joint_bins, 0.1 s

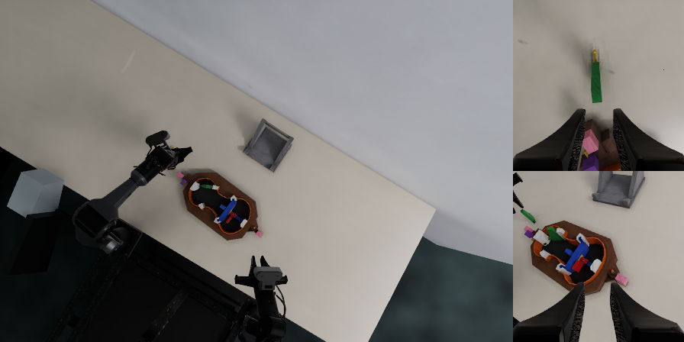R joints 6 54 -46 31 54 -26, 225 -184 245, 50 48 -72, 42 -86 -28, 24. L joints -10 109 -77 8 61 -68, 371 267 102, 8 14 -99, 81 -59 -2, 28. Camera 399 -84 1314, 7 5 -100, 50 -86 -1

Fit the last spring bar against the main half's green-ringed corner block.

128 128 128 128 128 128 62 129 128 129 128 126 125 73
